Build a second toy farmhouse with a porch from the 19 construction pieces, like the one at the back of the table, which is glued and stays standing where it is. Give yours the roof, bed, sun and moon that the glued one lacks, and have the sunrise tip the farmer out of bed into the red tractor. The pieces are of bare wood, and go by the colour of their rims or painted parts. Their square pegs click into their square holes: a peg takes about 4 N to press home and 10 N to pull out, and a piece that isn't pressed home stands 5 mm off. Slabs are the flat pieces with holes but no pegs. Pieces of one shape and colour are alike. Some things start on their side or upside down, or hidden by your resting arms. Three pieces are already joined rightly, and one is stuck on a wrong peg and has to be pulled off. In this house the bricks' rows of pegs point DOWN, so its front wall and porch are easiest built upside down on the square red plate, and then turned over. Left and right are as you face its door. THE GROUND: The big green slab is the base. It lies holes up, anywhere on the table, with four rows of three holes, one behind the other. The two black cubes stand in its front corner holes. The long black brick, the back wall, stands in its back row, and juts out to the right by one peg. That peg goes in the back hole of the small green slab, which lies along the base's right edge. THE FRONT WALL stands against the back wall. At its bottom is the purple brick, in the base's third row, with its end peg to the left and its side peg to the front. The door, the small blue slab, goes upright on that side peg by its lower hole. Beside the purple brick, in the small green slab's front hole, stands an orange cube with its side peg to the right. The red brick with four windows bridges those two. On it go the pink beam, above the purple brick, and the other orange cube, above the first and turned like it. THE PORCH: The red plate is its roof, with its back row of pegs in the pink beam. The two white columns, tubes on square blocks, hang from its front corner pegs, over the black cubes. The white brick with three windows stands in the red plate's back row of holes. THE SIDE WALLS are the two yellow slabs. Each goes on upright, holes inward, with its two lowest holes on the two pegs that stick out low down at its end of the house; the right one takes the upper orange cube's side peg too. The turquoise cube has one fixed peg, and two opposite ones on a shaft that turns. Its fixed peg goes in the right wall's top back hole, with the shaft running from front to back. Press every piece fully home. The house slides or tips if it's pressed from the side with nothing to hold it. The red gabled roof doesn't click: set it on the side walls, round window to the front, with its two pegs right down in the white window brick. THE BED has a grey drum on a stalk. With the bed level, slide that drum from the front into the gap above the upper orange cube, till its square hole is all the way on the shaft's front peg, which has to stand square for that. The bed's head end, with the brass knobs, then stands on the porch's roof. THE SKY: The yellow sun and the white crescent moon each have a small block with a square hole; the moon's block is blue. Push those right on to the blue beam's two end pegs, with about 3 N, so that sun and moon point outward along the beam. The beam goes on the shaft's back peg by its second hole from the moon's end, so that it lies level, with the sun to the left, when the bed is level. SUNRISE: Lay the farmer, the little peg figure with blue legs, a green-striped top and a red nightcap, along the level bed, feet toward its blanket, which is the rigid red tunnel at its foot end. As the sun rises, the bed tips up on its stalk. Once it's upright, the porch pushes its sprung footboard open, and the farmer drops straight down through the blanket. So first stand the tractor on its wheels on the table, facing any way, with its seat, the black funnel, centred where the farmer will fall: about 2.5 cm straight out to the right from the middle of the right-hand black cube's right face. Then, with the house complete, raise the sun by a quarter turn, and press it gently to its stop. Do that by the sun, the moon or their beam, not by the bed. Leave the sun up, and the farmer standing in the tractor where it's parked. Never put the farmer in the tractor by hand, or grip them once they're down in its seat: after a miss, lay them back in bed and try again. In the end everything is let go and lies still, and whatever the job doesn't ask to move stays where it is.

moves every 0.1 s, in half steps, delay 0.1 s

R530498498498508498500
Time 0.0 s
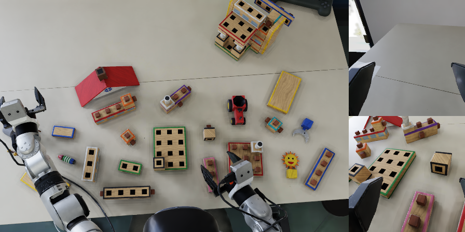C572 R529718292448532579586522547084e562705211 L396707336465514593594504535083e440697256

R560498496496516496500
R585496496496520496500
R560494496498514496500
R564496501498514496460
R574496503498518496460e523480494
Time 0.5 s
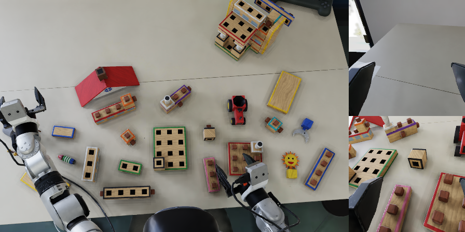C572 R540718291457535583590521538077e563703208 L396707336465514593594504535083e440697256

R590500505496522494474e527476494
R568498505498516496494
R570498509498518496500
R577500512496520496500
R591502513494524494500
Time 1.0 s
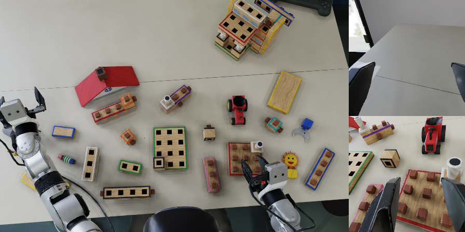C572 R556718292470539587595519524044e566700208 L396707336465514593594504535083e440697256

R568502509496518496500
R571502511496518494500
R579502516496522494500
R593504521495526492500
R571502513496520494500
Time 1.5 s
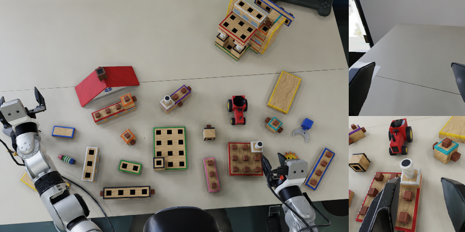C572 R569719295482542589598517512044e569699211 L396707336465514593594504535083e440697256

R571504517496520494500
R578504524496524494500
R592506529495530492500
R569506517494524494500
R569508521495526492500
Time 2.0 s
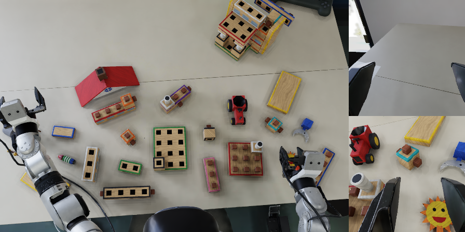C572 R583721300497545589599513497044e572701217 L396707336465514593594504535083e440697256

R572510529495530492500
R574510532495530490500
R560518528491530491500
R550516528491530489500
R540512527493528489500
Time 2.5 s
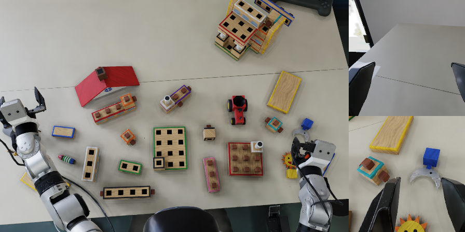C572 R594725308517549586597509476044e573704226 L396707336465514593594504535083e440697256

R533510516495522492500
R521510514494518494500
R513506515496518494500
R507506517496516494500
R507504513496516494500
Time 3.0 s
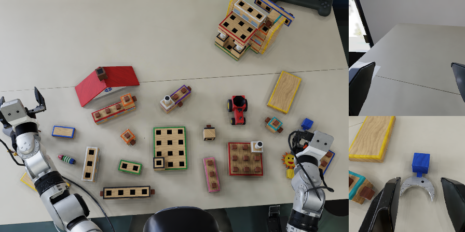C572 R597727312529551581593504464044e571706233 L396707336465514593594504535083e440697256

R507504513496514494500
R505504512498514496500
R507502513498512496500
R507498509498508496500
R508494505
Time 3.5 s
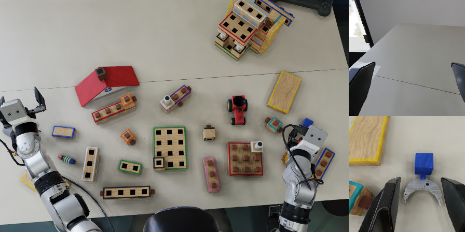C572 R596730314538552577590501455044e568708237 L396707336465514593594505535083e440697256

R506494502
R506492502
R506492502
R506490502
R506492502
R506492502
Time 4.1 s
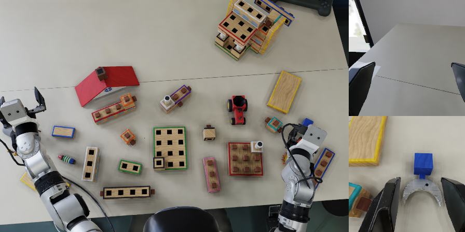C572 R596730315539553576589500455044e568708238 L396707336465514593594505535083e440697256

R506492502
R504496502
hold
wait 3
R511506513502506498500
R520512524504510498500
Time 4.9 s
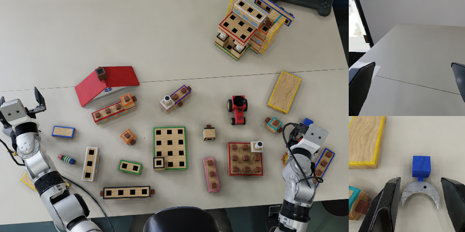C572 R597729315540552576589499454044e568708239 L396707336465514593594505535083e440697256

R517514519502510498500
R509520517
R507520517
R505516514
R505512512
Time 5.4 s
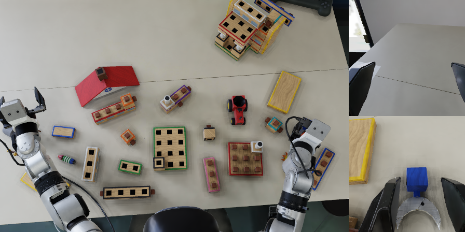C572 R601731319545550574586499448044e567708244 L396707336465514593594505535083e440697256

R503510514
R503510516
R501510514
R503510514
R503510514
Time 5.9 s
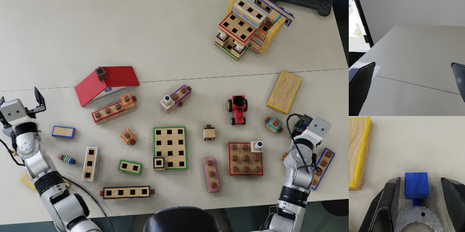C572 R603734322545550574585499448044e568707246 L396707336465514593594505535083e440697256

R499508510
R498504506498496500466
R494500504500496500466
R494500504500498500479
R492502503500498500487
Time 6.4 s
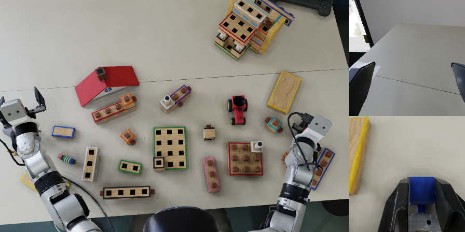C572 R604734323545550574586499448024e568707248 L396707336465514593594505535083e440697256

R492502503500498500487
R492502503500498500487
R496502502
R496502502
hold
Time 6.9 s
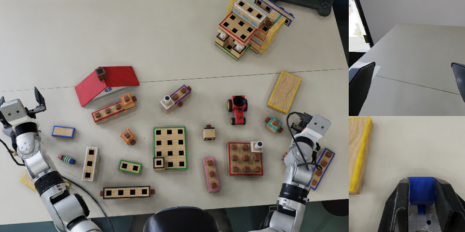C572 R603734323545550574586499449024e568707247 L396707336465514593594505535083e440697256

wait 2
R500476498
R500450498
R500428470
R505420438502506500490
R498440420
R498450420
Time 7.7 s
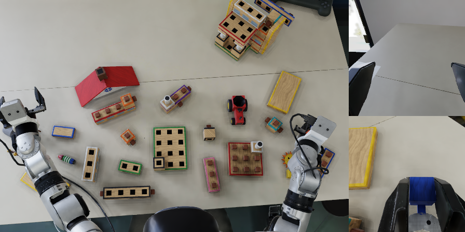C572 R602724317544551574586498449024e569706243 L396707336465514593594505535083e440697256

R499468430502504500490
R501474430
R500482424
R501488426502504498490
R501492428504504498490
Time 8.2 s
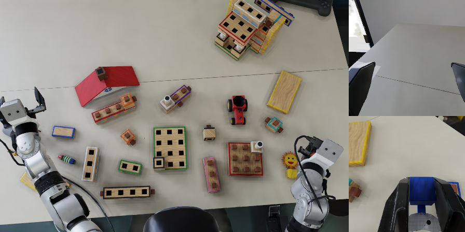C572 R601720299546551573585499447024e568707228 L396707336465514593594505535083e440697256

R501498430
R501500434504504498490
R505494458
R506502466
R510510467500504498490
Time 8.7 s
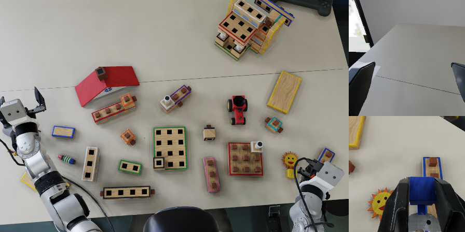C572 R600720288547550573584500446024e563707216 L396707336465514593594505535083e440697256

R509516465
R504512474
R506510476
R506510478498504498490
R506510478
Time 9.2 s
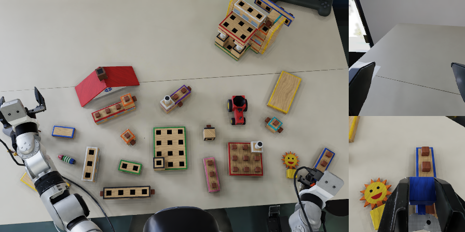C572 R600723284547550573583501445024e561706212 L396707336465514593594505535083e440697256

R506512476
R506510476
R505508480
R507506484
R507504486
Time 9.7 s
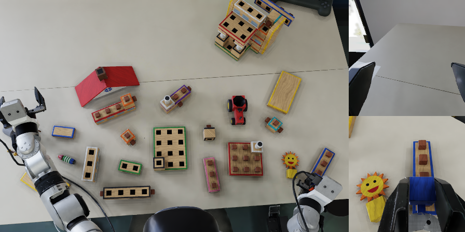C572 R600725281548549573583501444024e559705209 L396707336465514593594505535083e440697256

R507504486
R507504488
R507504488
R507502490
R504500494
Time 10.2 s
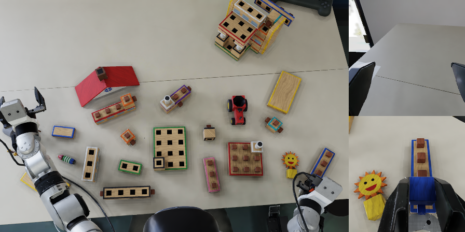C572 R600725281549550572583500444024e558705209 L396707336465514593594505535083e440697256

R504500496
hold
hold
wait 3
R500498500500502496490
R502498500500502494490
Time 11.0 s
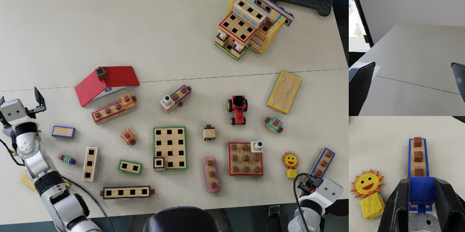C572 R601725280549550571582500443024e558705209 L396707336465514593594505535083e440697256

R500502502
R496506504
R498508502
R498510502
R496508502
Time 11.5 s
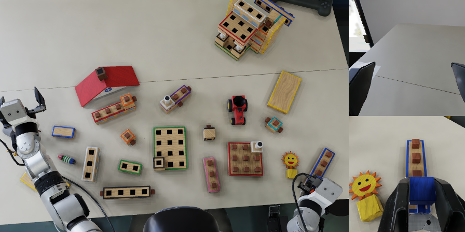C572 R601726280551548571582497443024e558705209 L396707336465514593594505535083e440697256

R496506502
R496504502
R496502502
R496502502
R496502502
R496502502
R496502502
hold
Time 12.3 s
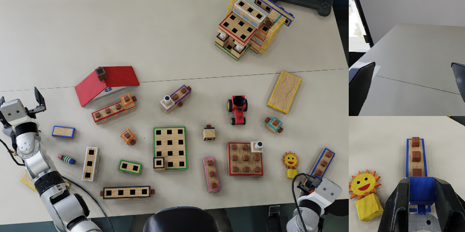C572 R601726280551549571582497443024e558705209 L396707336465514593594505535083e440697256

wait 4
R500504502
R500504502
R500506500
R502504500
R502504500
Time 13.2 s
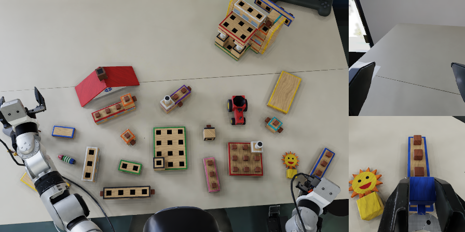C572 R601727280551549571582498443024e557706209 L396707336465514593594505535083e440697256

R498504500
R494502500
R500500502
R506498504
R508500499
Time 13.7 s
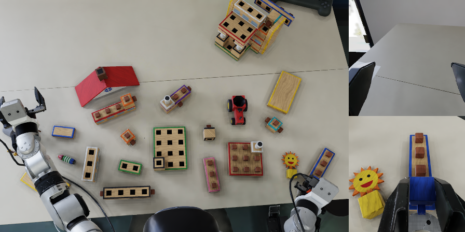C572 R600728280551549571582498443024e557706208 L396707336465514593594505535083e440697256

R511502491
R503500488
R499500488
R500500496
R504504504
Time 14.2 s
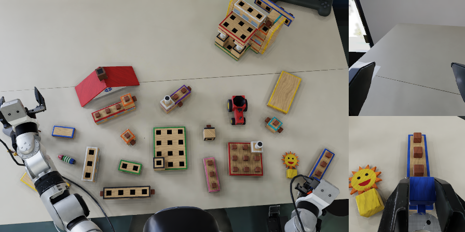C572 R600728279551548571582498443024e556705208 L396707336465514593594505535083e440697256

R502512504496500500490
R502516500
R500520496494500502490
R500520494494500504490
R499524490494502504490
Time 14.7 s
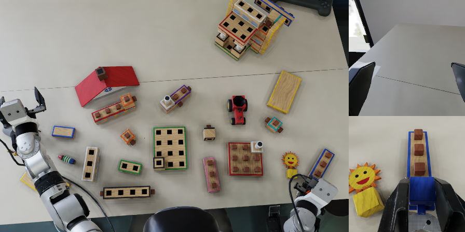C572 R600730280551550571582497443024e556706208 L396707336465514593594505535083e440697256

R499528490492502505490
R497528488492502505490
R497530488489500507490
R495526488490500505490
R497528488490502505490
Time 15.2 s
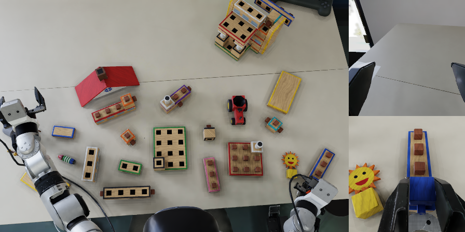C572 R601730280551549571582498443024e556706208 L396707336465514593594505535083e440697256

R500510496496500502490
R504494502502500498490
R502496504
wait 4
R500500500
hold
R500500500500500500514
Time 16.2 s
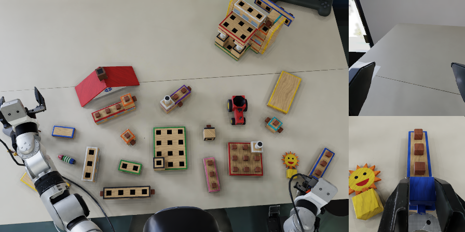C572 R600730280551549571582498443024e556706209 L396707336465514593594505535083e440697256

R500500500500500500514
R500498500500500500510
hold
hold
hold
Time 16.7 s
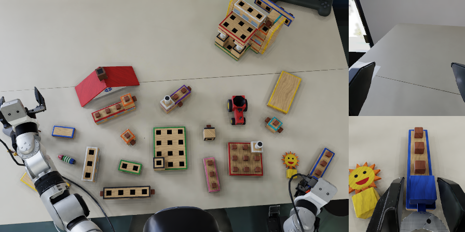C572 R600730280551549571582497443036e556706208 L396707336465514593594505535083e440697256

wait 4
R489490487
R478482472
R471476460
R471474460
R470476470492490503500
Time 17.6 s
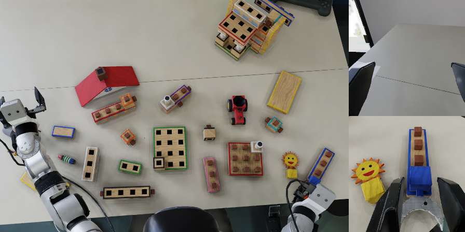C572 R596726275551549571582497443036e555703204 L396707336465514593594505535083e440697256

R469482480481480509500
R471486490473474512500
R471490492471474514500
R472496494471474514500e564458503
R474500494469476514500e566454509
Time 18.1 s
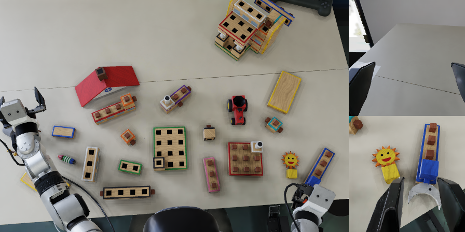C572 R591722273536561571591494459036e561697201 L396707336465514593594505535083e440697256

R478502502471476514500
R482506503471478516500
R486510505471480514500
R490512505473484514500
R494510506479488510500
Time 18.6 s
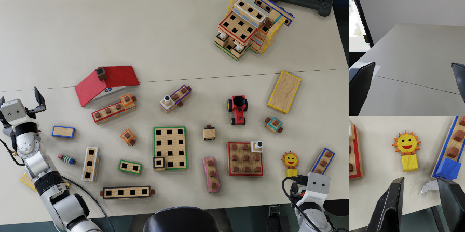C572 R585721276515578561598495482036e576688207 L396707336465514593594505535083e440697256

R498514504483492509500
R500516504483492509500
R500518504483490509500
R500518504483490509500
R502514500489496507500e513480513
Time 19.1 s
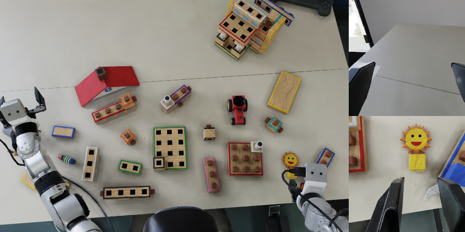C572 R584723277505585552600498492036e581684213 L396707336465514593594505535083e440697256

R506508498494500504500e508484505
R506502498
R506500500
R508500501
R508500499
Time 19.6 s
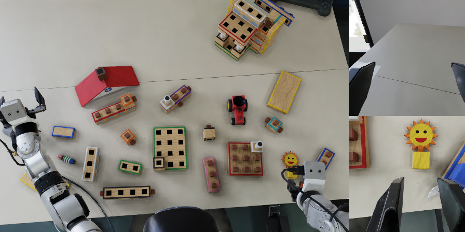C572 R584724277504586550600500494036e583682215 L396707336465514593594505535083e440697256

R506500498
hold
hold
hold
hold
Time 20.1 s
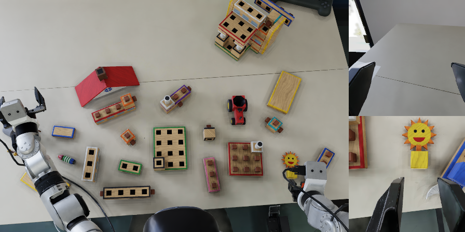C572 R585724277504587550600500493036e583682215 L396707336465514593594505535083e440697256

R501518510
R503532518502502498500
R503536518
R501534512
R501528510
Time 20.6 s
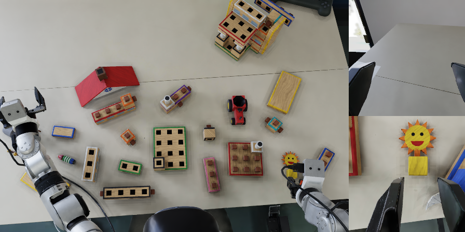C572 R585728280505586551600499491036e582684217 L396707336465514593594505535083e440697256

R499526510
R499522510
R497520510
R497516508
R497516508
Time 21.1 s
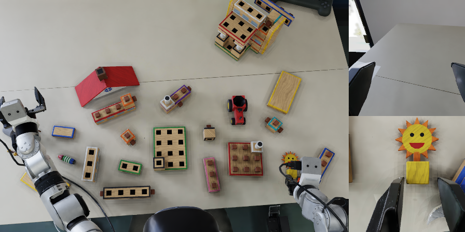C572 R586733282505586550600499491036e582687219 L396707336465514593594505535083e440697256

R497516508
R497512508
R498506504
R496502502
R496500502
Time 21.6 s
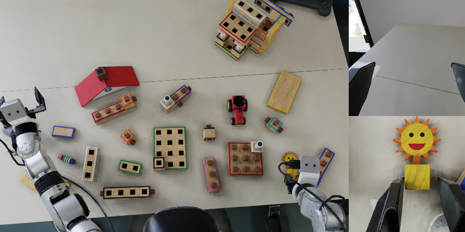C572 R586735283505586550600499491036e582688220 L396707336465514593594505535083e440697256

R496500502500500500474
R496500502500500500474
R494500502500500500485
R494502502500500502487
R496500502500500502487
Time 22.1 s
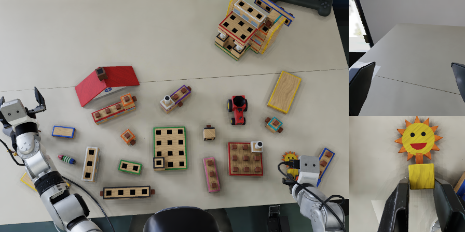C572 R586735283505586550600499491024e582688220 L396707336465514593594505535083e440697256

R500500500500500500487
hold
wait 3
R500474500
R500448500
R513428537500512500490
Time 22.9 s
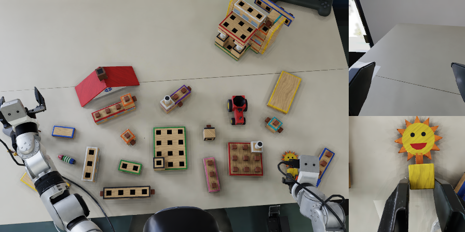C572 R586732283505586550600499491024e583687223 L396707336465514593594505535083e440697256

R527426574500524502490
R542444579500532504490
R550472554496532506490
R557486544496532506490
R542488533498522502490
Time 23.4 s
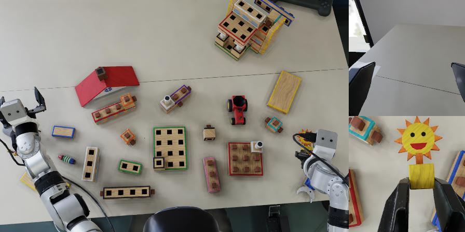C572 R594719298515586549596499473024e587681235 L396707336465514593594505535083e440697256

R553502518498524502490
R561506513498526502490
R573502515500530498490e495506536
R550502508500520498490e494510526
R535516489498516500490
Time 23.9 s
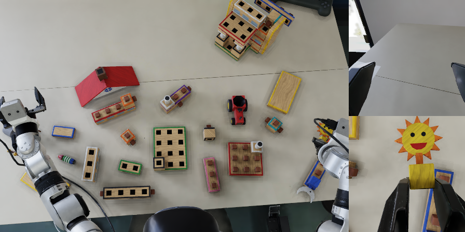C572 R606721302522586545589500455024e587680242 L396707336465514593594505535083e440697256

R527514482500514498490
R525512484502514498490
R521508490504512498490
R519502493504508498490
R516502495504508498490
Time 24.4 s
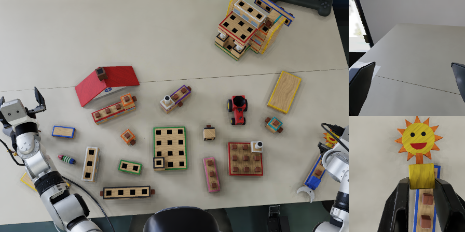C572 R609725298526587542586500448024e586683241 L396707336465514593594505535083e440697256

R514502497502508498490
R512502497502508498490
R514502495502506498490
R512502495502506498490
R510498499e496510502
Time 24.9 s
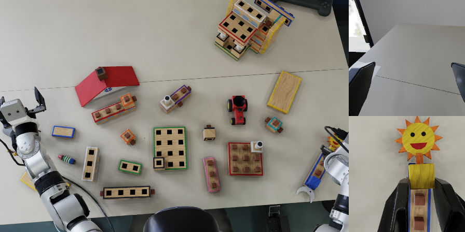C572 R612727296529587540582499443024e586684240 L396707336465514593594505535083e440697256

R504496502e496510504
R502494504
R504490506
R502492506
R502492506
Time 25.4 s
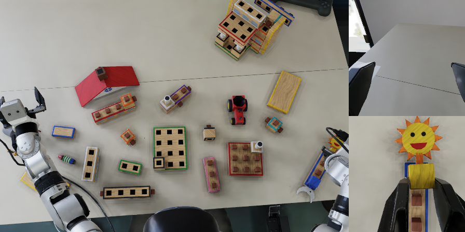C572 R612727296529587540582500443024e585685240 L396707336465514593594505535083e440697256

R502494504
R502494504
R502496502
hold
hold
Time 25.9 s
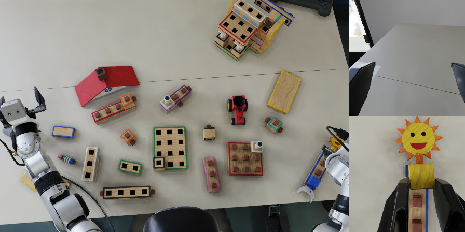C572 R613726296529586541582499443024e585685240 L396707336465514593594505535083e440697256

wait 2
R498500500502502502490
R498502500502506502490
R494502500502508502490
R492506499502510504490
R492504505504506502490
R494506506
R496508504
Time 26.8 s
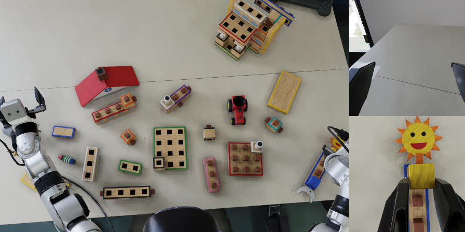C572 R613727296531586540579500438024e585687240 L396707336465514593594505535083e440697256

R498508502
R496508502
R496508500
R494508500
R496506500
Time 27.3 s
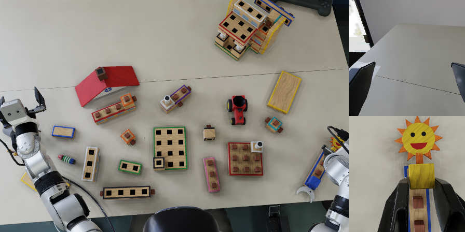C572 R613727296532586540578500438024e585687240 L396707336465514593594505535083e440697256

R496506500
R496504500
hold
hold
hold
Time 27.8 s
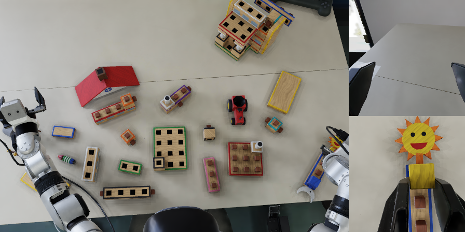C572 R612728296531586540579501438024e585687240 L396707336465514593594505535083e440697256

hold
R498502500
R496504500502498502490
R498506500
R500506500
R502504500
R500506500
